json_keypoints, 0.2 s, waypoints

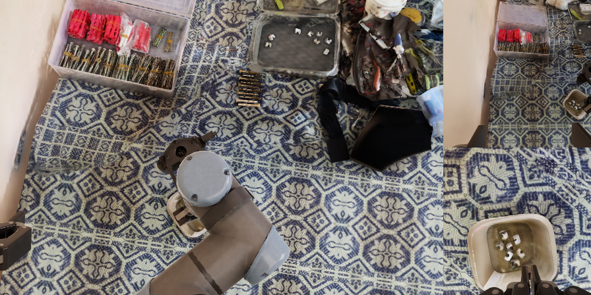R 467 56 65, 0 0 -100, 64 -76 0, 6. L 373 304 449, 48 0 -88, 0 -100 1, 87. Camera 336 11 1161, 22 3 -98, 15 -99 0
{"right": {"points": [467.6, 56.1, 185.5, 459.0, 66.0, 65.5, 475.8, 46.0, 65.5]}, "left": {"points": [315.5, 304.7, 554.0, 373.3, 250.6, 449.1, 372.8, 357.7, 448.3]}}

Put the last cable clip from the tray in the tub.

{"right": {"points": [460.9, 59.1, 183.4, 454.0, 66.9, 63.4, 467.2, 51.3, 63.4]}, "left": {"points": [315.5, 304.7, 554.0, 373.3, 250.5, 449.1, 372.8, 357.8, 448.3]}}
